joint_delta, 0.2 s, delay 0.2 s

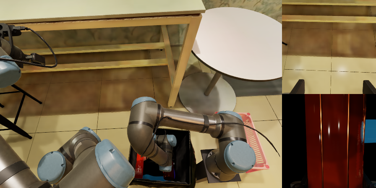R joints -11 -173 -121 -8 106 -101, 96 -181 211, -39 -43 -82, -2 89 -45, 72. L joints -45 -54 -110 -86 73 40, 371 453 1035, 46 2 -89, 3 -100 0, 87. Camera -123 15 1548, 53 -1 -85, -5 -100 -2

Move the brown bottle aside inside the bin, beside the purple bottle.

R499476523482493485460
